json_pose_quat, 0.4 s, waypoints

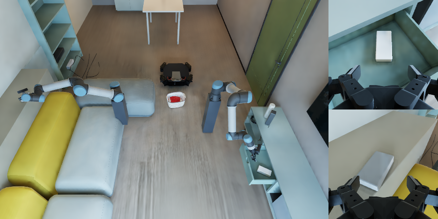R 272 -1469 770, -64 -53 -56, -62 79 -4, 85. L 766 931 361, 28 49 -83, 87 -50 0, 85. Camera 1858 -15 2311, -67 0 -74, 0 100 0
{"right": {"position": [0.272, -1.469, 0.770], "rotation": [0.437, 0.279, -0.838, 0.170], "gripper": 0.085}, "left": {"position": [0.766, 0.931, 0.361], "rotation": [0.149, -0.827, -0.478, -0.255], "gripper": 0.085}}

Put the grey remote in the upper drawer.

{"right": {"position": [0.247, -1.475, 0.772], "rotation": [0.405, 0.431, -0.763, 0.261]}, "left": {"rotation": [0.149, -0.828, -0.478, -0.255]}}
